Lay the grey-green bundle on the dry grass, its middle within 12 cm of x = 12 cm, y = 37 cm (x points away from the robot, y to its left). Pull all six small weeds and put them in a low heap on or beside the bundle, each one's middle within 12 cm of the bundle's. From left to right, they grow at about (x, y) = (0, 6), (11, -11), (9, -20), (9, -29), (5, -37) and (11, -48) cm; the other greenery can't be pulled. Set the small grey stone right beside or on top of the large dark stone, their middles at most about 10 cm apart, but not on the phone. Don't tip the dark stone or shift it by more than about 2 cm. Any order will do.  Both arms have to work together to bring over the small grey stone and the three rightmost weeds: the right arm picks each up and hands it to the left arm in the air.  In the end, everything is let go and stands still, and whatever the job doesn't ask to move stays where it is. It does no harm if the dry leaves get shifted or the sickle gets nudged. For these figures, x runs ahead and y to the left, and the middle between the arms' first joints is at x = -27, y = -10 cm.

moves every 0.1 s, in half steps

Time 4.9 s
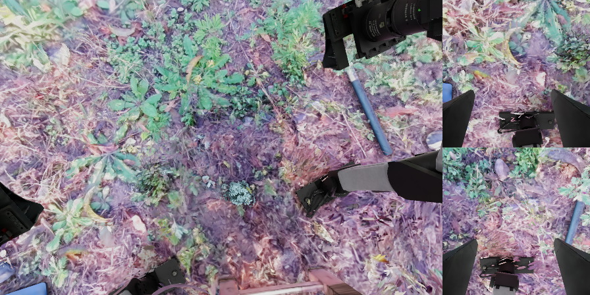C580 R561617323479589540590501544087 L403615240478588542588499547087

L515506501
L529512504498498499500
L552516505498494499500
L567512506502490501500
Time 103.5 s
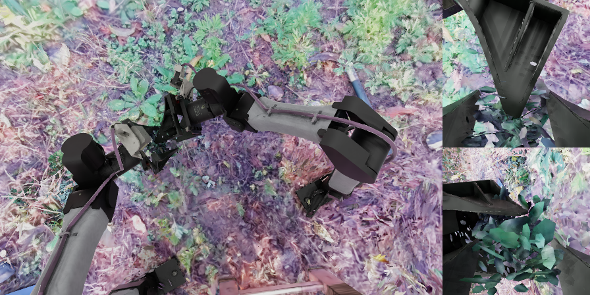C580 R459656285408531475527594518081 L464655286575529560563497422074

L492500507501494503490
R515492501 L483496502501494503490
R528488506 L476492494
R553480511 L463486480
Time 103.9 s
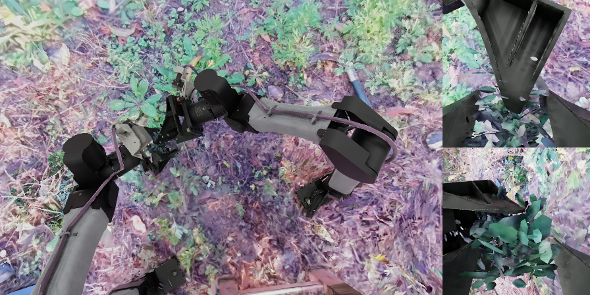C580 R460657285409532475529594518081 L464656285574531559564495423073

R573466521 L447474472505498503490
R583466531510496503500 L432466470512500504490
R583468527514492503500 L433464473516502504490
R581470523524488502500 L433468482514500508490
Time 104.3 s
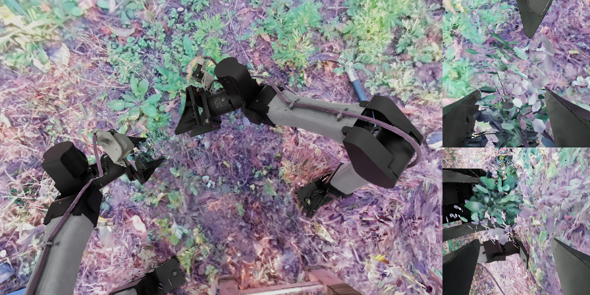C580 R474657291410538478535592516081 L453658278572535560567488427073

R581474523530486498500 L431466488512496511490
R579476526538486498500 L428462498515494515490
R574476531543484500500 L424462502514492517490
R571472536548484499500 L421468503510488519490
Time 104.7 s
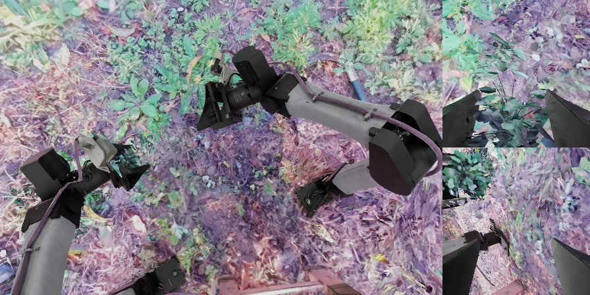C580 R488660295416550479545586525081 L443658275568540562571487431073

R569470541553484499500 L418474504507486520490
R564464550558484497500 L415482502502484522490
R563464556563486497500 L413486501499482522490
R564468559565488494500 L410492502497482523490
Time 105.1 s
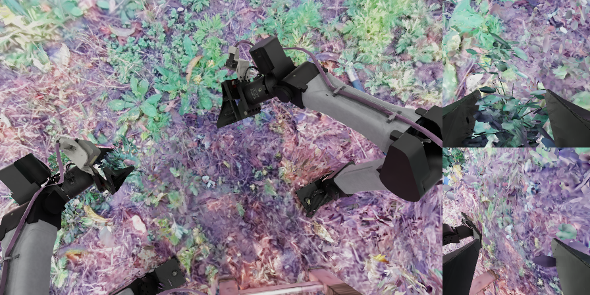C580 R500661299421559484550577539081 L434658273561546565576489436073

R568472559564488491500 L410498499493480521490
R567472561563488488500 L410502499490480522490
R569472562562488486500 L409502496490478522490
R569474562561488483500 L409502496490480522490
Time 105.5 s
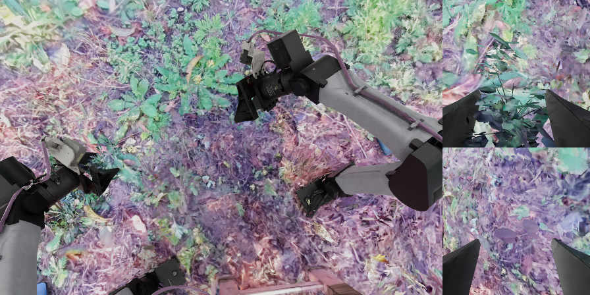C580 R514663306430571497556558559081 L421660271548557567584491447073

R571474563560490482500 L408502494489478521490
R573476562557490483500 L408506494489478521490
R575478559555490482500 L409506492488478518490
R579486552552490480500 L412510491488480518490
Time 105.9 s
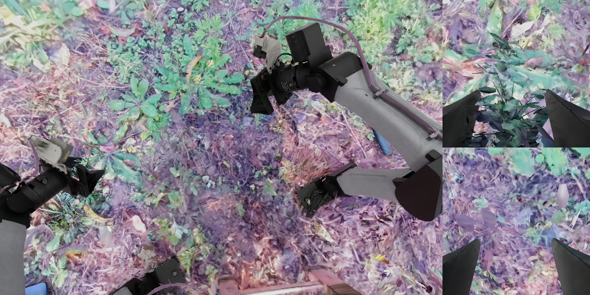C580 R525662315437576515559535573081 L409662269537565566590493457073

R583494544546490477500 L412514491488480518490
R585504541542492477500 L416520491491486516490
R582508542539492478500 L419526490493490512490
R577514543535492480500 L430536492498494508490
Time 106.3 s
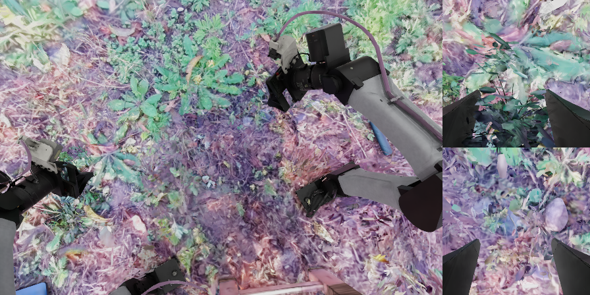C580 R538664322445579529561514578081 L399668267529571564593495464073

R572518543531492485500 L440542493501498507490
R548510528521492491500 L457524500504500509490
R528518520512492495500 L472528501503500506490
R511524517510492499500 L484532500504500505490
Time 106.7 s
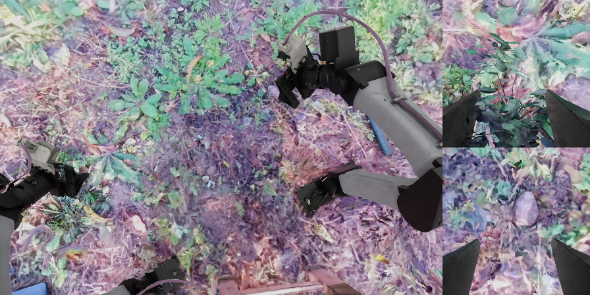C580 R546668328449578536560502580081 L393673268526571565594499465073

R509534516504494500500 L489546494
R503540506 L497548489
R498534504 L494538490
R493526501 L493528492
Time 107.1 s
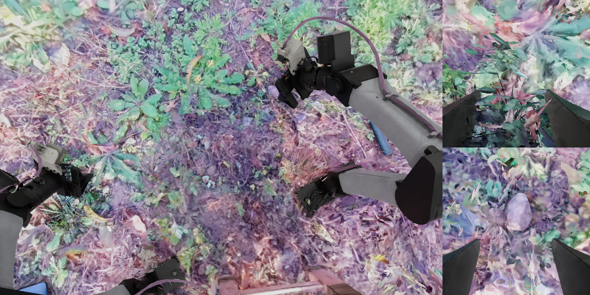C580 R547673329450578537560500580081 L393679267526571565594498465073

R493522501 L492524494
R492520498 L493522492
R492518498 L493522492
R491518500 L493522492
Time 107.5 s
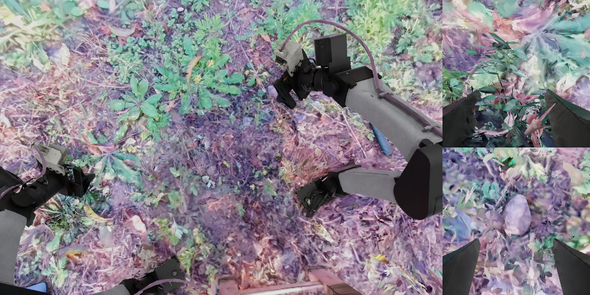C580 R546677330450578537560500580081 L393682267526571565594498465073

R491518500 L493522492
R493512496 L493516492
R494506494 L493510492
R493502496 L493508492
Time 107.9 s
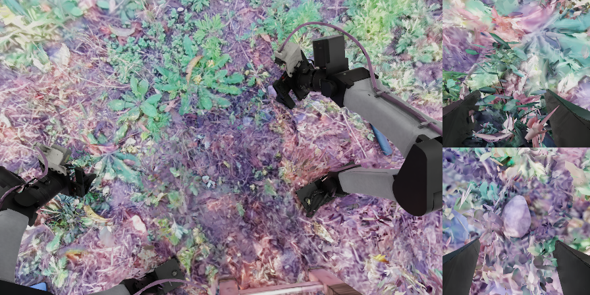C580 R546679331450578537560500580081 L394683267526571565593498465073

R493502496 L492508494
R493502496 L492508494
R493502496 L494508494
R493500496 L499504497
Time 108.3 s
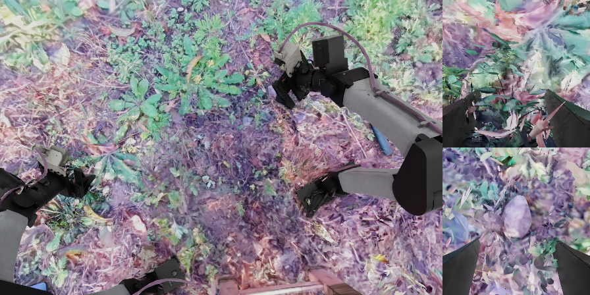C580 R546679331450578537559501580081 L392684267525572565594498465073

R495498497
R495498497
hold
hold
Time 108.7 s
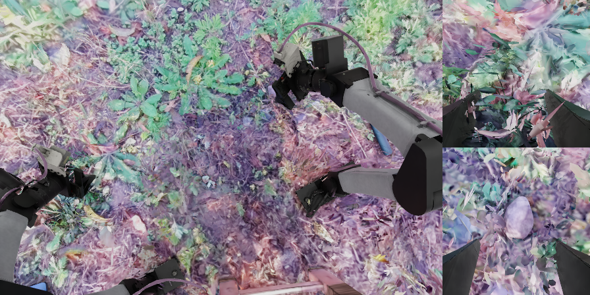C580 R545679330449578536559501581081 L392684267526571565594498465073

hold
hold
hold
R498502504498502492487
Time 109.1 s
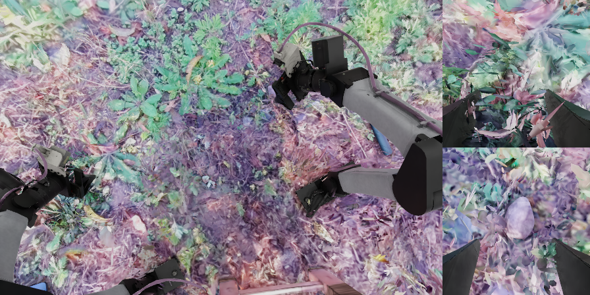C580 R545679330448578535558502581079 L392684267526571565594498465073

R497506505494502486487
R498506512492504473492
R499494531495508463500
R502488539498510458500
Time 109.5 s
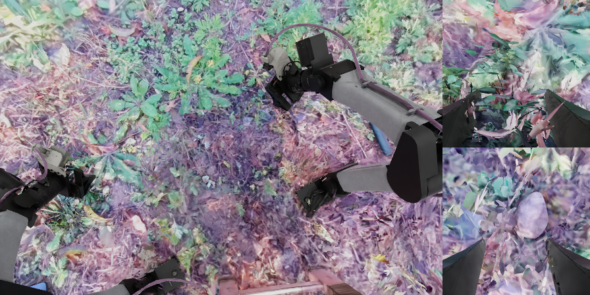C580 R543683327456586526556504583069 L393684267526571565594498465073

R505488541499514456500
R509490539500514454500
R509492539500514453500
R508496540500514453500
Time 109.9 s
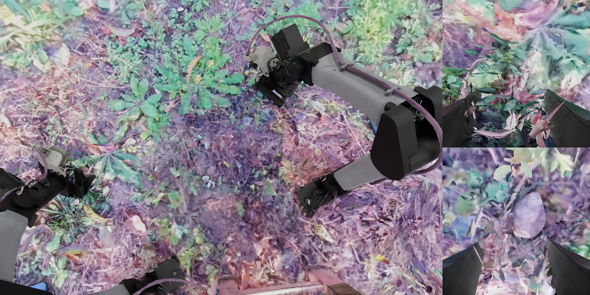C580 R542684329481597518557496582069 L393684267526571565594498465073

R507500542501514455500
R509510539505512469500
R509516534509510482500
R510516528512510491500
